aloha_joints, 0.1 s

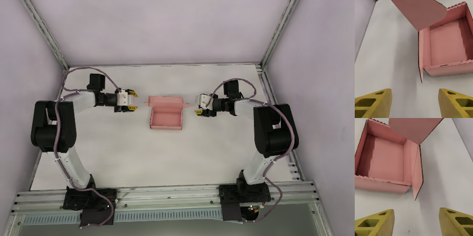R joints 6 98 51 -3 -47 -73, 376 -141 110, 35 78 -52, 89 -11 44, 41. L joints -3 106 65 -17 55 86, 399 141 122, 24 -84 -49, -88 2 -47, 42. Camera -179 -23 900, 53 -3 -85, -4 -100 1
[-0.060, 1.851, 1.135, -0.302, 0.968, 1.494, 0.45, 0.109, 1.709, 0.894, -0.052, -0.827, -1.272, 0.44]

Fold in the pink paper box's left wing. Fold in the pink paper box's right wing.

[-0.050, 1.876, 1.172, -0.407, 1.015, 1.554, 0.46, 0.097, 1.712, 0.932, -0.125, -0.905, -1.319, 0.45]
